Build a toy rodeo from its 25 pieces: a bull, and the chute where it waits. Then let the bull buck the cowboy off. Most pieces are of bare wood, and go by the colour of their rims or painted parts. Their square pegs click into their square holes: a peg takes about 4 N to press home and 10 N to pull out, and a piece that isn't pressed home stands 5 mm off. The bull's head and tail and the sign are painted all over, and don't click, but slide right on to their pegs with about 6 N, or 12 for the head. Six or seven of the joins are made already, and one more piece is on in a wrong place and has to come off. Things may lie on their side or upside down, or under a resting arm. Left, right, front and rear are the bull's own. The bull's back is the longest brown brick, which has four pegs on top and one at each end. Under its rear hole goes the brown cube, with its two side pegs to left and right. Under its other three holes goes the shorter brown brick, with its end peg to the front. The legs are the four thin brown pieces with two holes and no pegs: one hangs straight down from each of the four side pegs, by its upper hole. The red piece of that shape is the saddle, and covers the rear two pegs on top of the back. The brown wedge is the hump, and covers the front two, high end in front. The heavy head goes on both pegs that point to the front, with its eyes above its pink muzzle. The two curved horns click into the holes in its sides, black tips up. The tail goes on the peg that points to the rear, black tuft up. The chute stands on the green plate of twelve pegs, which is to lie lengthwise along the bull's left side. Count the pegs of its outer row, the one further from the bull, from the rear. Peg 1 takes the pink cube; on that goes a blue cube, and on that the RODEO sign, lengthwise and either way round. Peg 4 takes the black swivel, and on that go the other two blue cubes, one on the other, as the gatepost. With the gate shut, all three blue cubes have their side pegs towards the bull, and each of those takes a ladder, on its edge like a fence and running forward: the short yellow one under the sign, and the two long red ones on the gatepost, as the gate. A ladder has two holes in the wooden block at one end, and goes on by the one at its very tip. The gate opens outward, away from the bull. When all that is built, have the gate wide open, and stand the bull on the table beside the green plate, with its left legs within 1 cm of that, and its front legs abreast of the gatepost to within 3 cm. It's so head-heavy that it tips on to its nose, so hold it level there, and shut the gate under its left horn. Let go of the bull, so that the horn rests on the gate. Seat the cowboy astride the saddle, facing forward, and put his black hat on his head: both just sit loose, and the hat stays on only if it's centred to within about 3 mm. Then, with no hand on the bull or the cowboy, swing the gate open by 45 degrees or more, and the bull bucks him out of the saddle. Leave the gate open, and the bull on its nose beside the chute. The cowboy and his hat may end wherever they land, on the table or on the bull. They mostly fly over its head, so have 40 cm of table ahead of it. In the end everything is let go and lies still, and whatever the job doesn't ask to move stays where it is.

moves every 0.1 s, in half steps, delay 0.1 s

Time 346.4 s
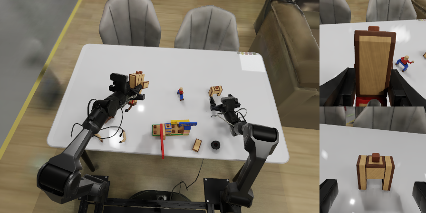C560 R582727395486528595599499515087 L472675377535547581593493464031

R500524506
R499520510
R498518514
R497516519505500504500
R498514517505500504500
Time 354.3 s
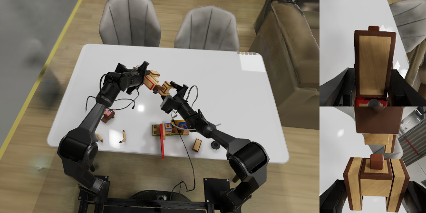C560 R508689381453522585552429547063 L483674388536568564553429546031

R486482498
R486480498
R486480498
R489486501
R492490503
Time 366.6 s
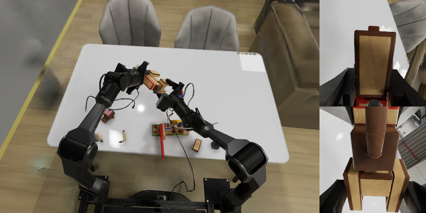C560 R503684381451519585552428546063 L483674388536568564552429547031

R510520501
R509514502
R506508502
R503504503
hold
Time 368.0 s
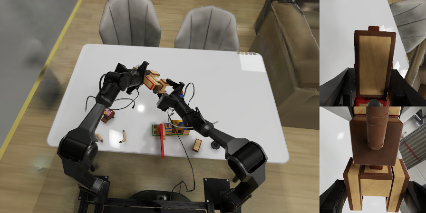C560 R503685382450520584551428547063 L483674388536568564552429547031

R492500501
R493498499
R493498496
R491498495
R491498492
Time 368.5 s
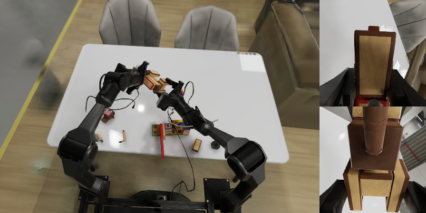C560 R503685382449520584550428547063 L483674388536568564552429547031

R490498494
R487498494
R485496495
R486496498
R492496501
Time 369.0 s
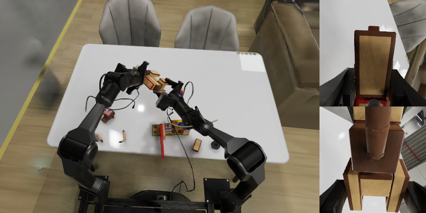C560 R502684382450520584550427547063 L483674388536568564552429547031

R496496502
R498500499
R500500494
R498502490
R495504488
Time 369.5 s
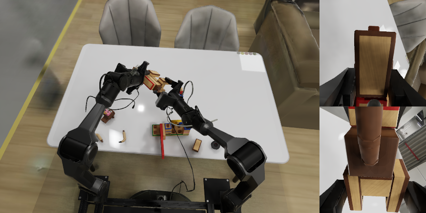C560 R502684382450520584551428547063 L483674388535568564553429547031

R492506488
R489504491
R490500497
R490498499
R492496501
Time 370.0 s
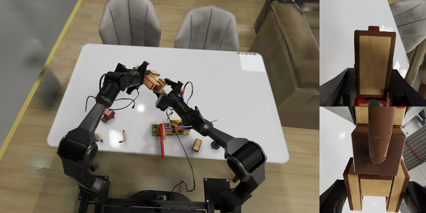C560 R502685382450521584550428548063 L483674388535568564553429547031

R494494500
R496496499
R497496497
R495498493
R494500492
R492498493
R491498492
R492498493
R494498495
R494498495
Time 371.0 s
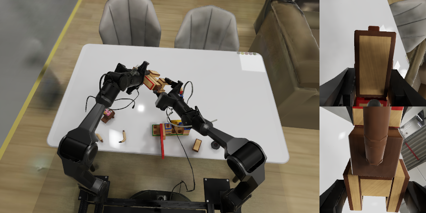C560 R502684382450520584550428547063 L483674388535568564553429547031

R494498495
R494498495
R494498495
R495496496
R497496497
R498496499
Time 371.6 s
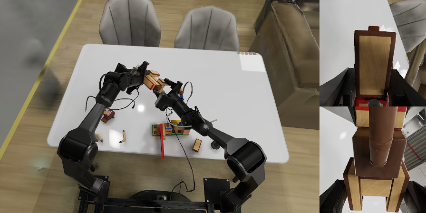C560 R501684381450521584550429548063 L483674388535568564553429547031

R498496499
hold
hold
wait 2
R495494496500504500490 L500502500
R492486491501506498490 L502506501
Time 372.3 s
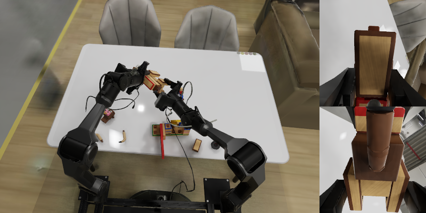C560 R501684381449521584550429548063 L483674387536568564553429547031

R485464484506504502490 L503518503496500502490
R477442480512500508490 L505530504493500502490
R473420477520494507490 L507546504489502504490
R468398473529488509490 L509562505485502505490
R471406475526488512490 L509560505486502504490
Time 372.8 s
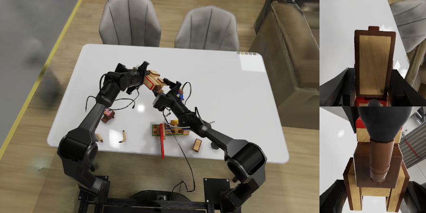C560 R500682380452521585551428547063 L483674388536568564552429547031

R473412477525488517490 L509558505488502505490
R471416475521494518490 L507558504486502507490
R472418474517498520490 L507558504486502507490
R472416474517502517490 L507560504486502507490
R474416475517504514490 L507558504488502505490
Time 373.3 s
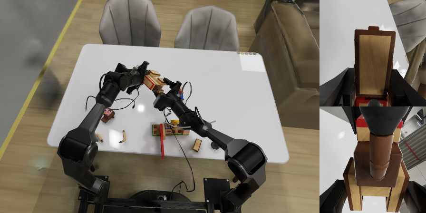C560 R500682380451521585552428547063 L483674388536568564553429546031

R476414476521502510490 L507556504488502505490
R476412476525498508490 L507556504488500505490
R476410479526492509490 L509556502486500504490
R474410481528486511490 L509556502486500504490
R480440486518490507490 L504538501490500502490
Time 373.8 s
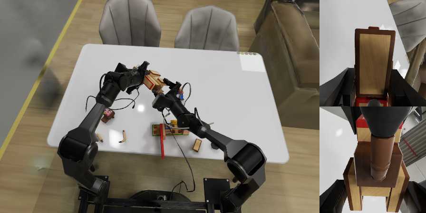C560 R500682380453521586552428546063 L483674388536568564553429546031

R487464491509494505490 L503524500493500502490
R491480492504498501490 L501516498496500502490
R495492496500498500490 L500508497
R495498496498498499490 L500506497497500500490
R498504499496500499490 L498502499
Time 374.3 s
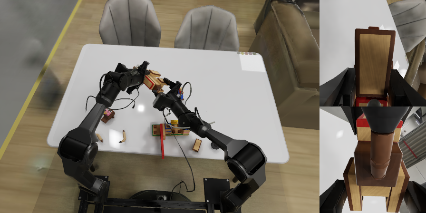C560 R500682380452520585552428546063 L483674388536568564553428546031

R503512503 L497498497500500500490
R503510503
R503516503493502496490 L497496497
R503522503488504495490 L497492497
R504524501488504495490 L497492497501500498490
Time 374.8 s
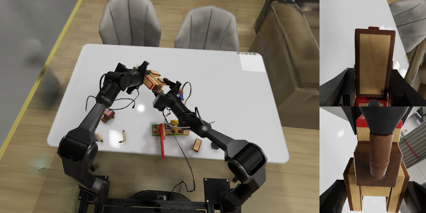C560 R500682380453522585551428547063 L483674388536568564552429546031

R506522502494502495490 L497492497
R505520504501502496490 L498492496
R500514503501498498490 L500494497
R499508502502496501490 L500498497500500500490
R497506500 L498500499
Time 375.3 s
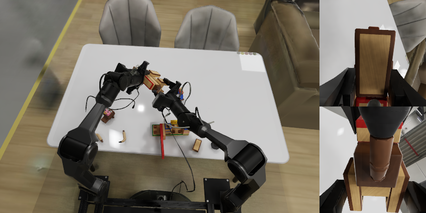C560 R500682380453522586551428547063 L483674388536568564552429546031

R497508500
R499510502
R499510502
R499510502
R499510502
R499510502
R500508500
R500508500
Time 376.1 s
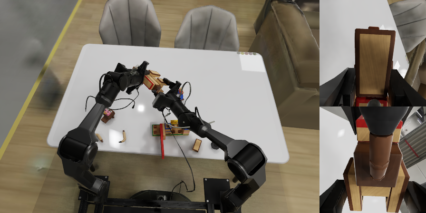C560 R500682380452522585551428547063 L483674388536568564552429546031

R500506500
R500506500
R500506500
R500504500
R500504500
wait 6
R500502500500500500517
R500504500500500500517
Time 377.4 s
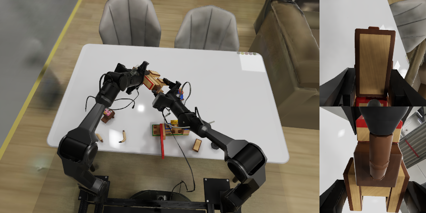C560 R499682380452522585551428547063 L483674388536568564552429547031

R500502500500500500515
hold
R500496500
R500496500
R500496500
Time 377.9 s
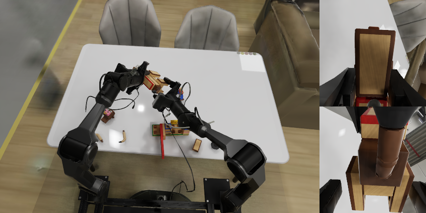C560 R499683380452522585551428548078 L483674388536568564553429547031

R509492487
R515488473
R521484460
R524478457
R530472444
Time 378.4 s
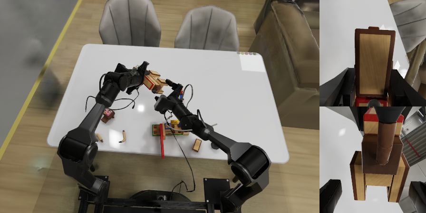C560 R502682376452523585550428548078 L483674388536568564553429547031

R538470435
R528478453
R526486448500500500494
R528492440498498496494
R529494433498496493500
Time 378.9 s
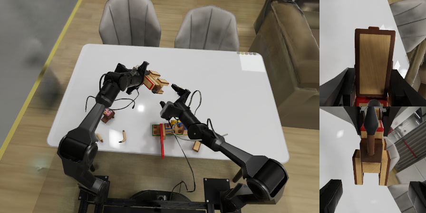C560 R509676363452521585551428546073 L483674388536568564553429547031

R512508434497486485500
R491528434495474475500
R471548438493466465495
R465558443493462459495
R465564449492462457500
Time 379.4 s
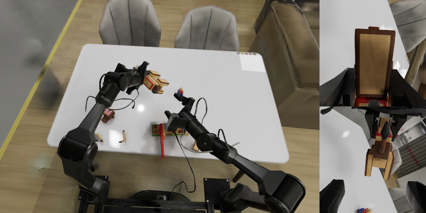C560 R510675352446524580538422550070 L483674388536568564553429547031

R469568450492462457500
R474570451491462455500
R478572452491462455500
R485576456489464454494
R494576461489468454494
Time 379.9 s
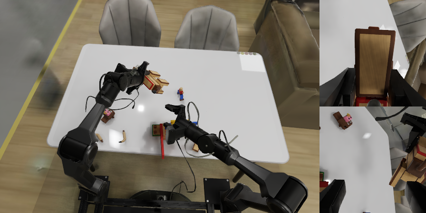C560 R506685342435542564499416555066 L483674388536568564553429547031

R504576464487472454495
R510574467487474454500
R518574470485476456500
R523574473485476456500
R529576475485476453500
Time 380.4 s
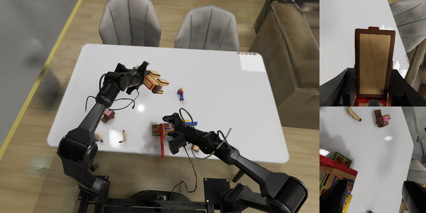C560 R508694336439560552468422553062 L483674388536568564553429547031

R534576476485476450500
R541578477483478449494
R549578476483480449494
R558576479482482447500
R564574478480484446500
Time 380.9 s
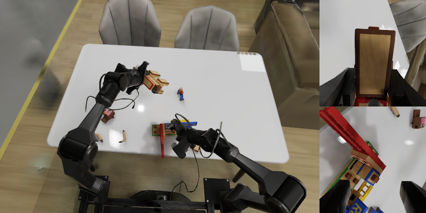C560 R516704332454579541437439547057 L483674388536568564553429547031

R571570479480486446500
R575568480480486443500
R582564481479486442500
R588562481479488442500
R595558481477490441500
